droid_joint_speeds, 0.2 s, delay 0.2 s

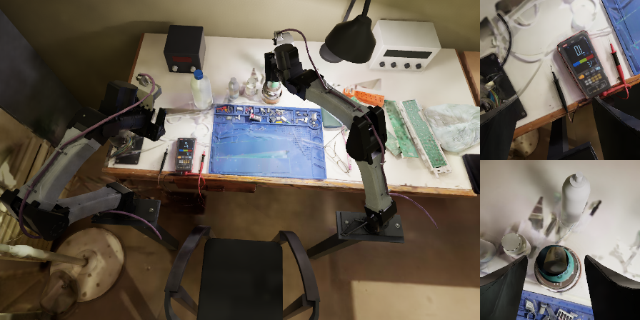R joints 40 132 119 -16 24 12, 526 -71 174, 87 20 -44, 24 -97 2, 60. L joints -25 56 62 -54 0 0, 224 325 212, 61 -28 -74, -42 -91 0, 75. Camera -238 25 984, 42 2 -91, 6 -100 1

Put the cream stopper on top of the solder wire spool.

[0.00, 0.03, 0.08, -0.09, -0.02, 0.01, 0.27, 0.00, 0.00, 0.00, 0.00, 0.00, 0.00, 0.14]
